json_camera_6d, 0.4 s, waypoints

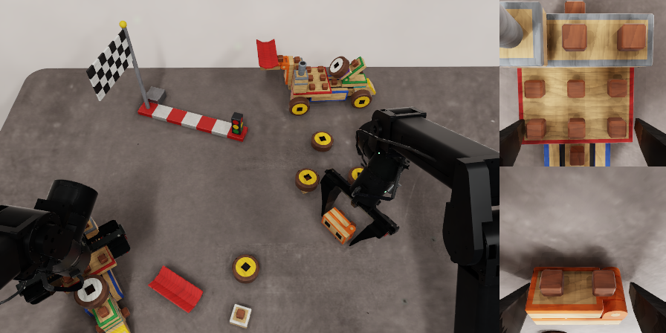R 180 121 770, -39 75 53, 61 64 -47, 77. L -288 175 672, -15 37 92, 83 -46 32, 86. Camera 714, 0 -58 -81
{"right": {"position": [0.180, 0.121, 0.770], "rotation": [0.693, -0.143, 0.707, 0.608, 0.644, -0.465], "gripper": 0.077}, "left": {"position": [-0.288, 0.175, 0.672], "rotation": [-0.537, -0.809, 0.238, 0.830, -0.459, 0.316], "gripper": 0.086}}

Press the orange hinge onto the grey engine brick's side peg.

{"right": {"position": [0.179, 0.119, 0.769], "rotation": [0.697, -0.139, 0.704, 0.601, 0.648, -0.467], "gripper": 0.071}, "left": {"position": [-0.289, 0.179, 0.673], "rotation": [-0.539, -0.806, 0.243, 0.829, -0.458, 0.321], "gripper": 0.087}}
